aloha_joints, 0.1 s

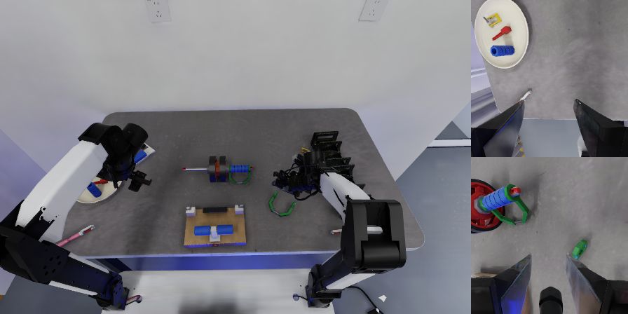R joints 1 86 50 -24 -31 20, 342 -215 94, 41 51 -76, -9 -80 -59, 34. L joints -17 86 88 -87 -24 -3, 273 290 225, 18 37 -91, -20 -89 -40, 53. Camera -126 -53 815, 64 -1 -76, -1 -100 0
[-0.299, 1.499, 1.530, -1.518, -0.427, -0.055, 0.60, 0.012, 1.502, 0.870, -0.427, -0.546, 0.343, 0.38]

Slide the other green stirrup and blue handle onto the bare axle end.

[-0.205, 1.528, 1.543, -1.524, -0.425, 0.129, 0.61, 0.026, 1.464, 0.849, -0.431, -0.480, 0.471, 0.38]
